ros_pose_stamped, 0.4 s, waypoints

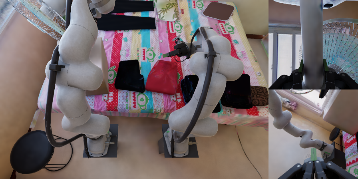R 471 -182 346, -38 92 9, 44 26 -86, 0. L 560 427 584, -10 91 -40, -99 -13 -4, 43. Camera -195 35 1133, 45 -1 -89, 0 -100 1
right_pose: {position: {x: 0.4710, y: -0.1817, z: 0.3465}, orientation: {x: -0.606, y: -0.298, z: -0.052, w: 0.736}}
right_gripper: {position: 0.0000}
left_pose: {position: {x: 0.5599, y: 0.4267, z: 0.5842}, orientation: {x: -0.636, y: 0.544, z: 0.398, w: 0.376}}
left_gripper: {position: 0.0428}

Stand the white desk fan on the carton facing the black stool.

right_pose: {position: {x: 0.4711, y: -0.1819, z: 0.3458}, orientation: {x: -0.606, y: -0.298, z: -0.052, w: 0.736}}
right_gripper: {position: 0.0002}
left_pose: {position: {x: 0.5319, y: 0.4306, z: 0.5742}, orientation: {x: -0.638, y: 0.537, z: 0.425, w: 0.352}}
left_gripper: {position: 0.0032}
